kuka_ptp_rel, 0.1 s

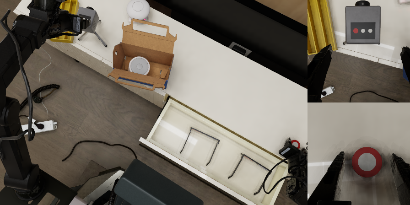R joints -12 119 -72 -29 6 1, 542 -420 12, 73 -6 -68, -8 -100 0, 60. L joints 21 98 -94 23 -10 -3, 489 461 201, 56 16 -81, 27 -96 0, 88. Camera 277 43 869, 15 9 -98, 51 -86 0

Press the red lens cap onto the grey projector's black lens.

R: GRIP(60.0)
L: PTP_REL {A1 -0.11, A2 0.02, A3 0.02, A4 -0.05, A5 0.08, A6 -0.05}
L: GRIP(87.3)
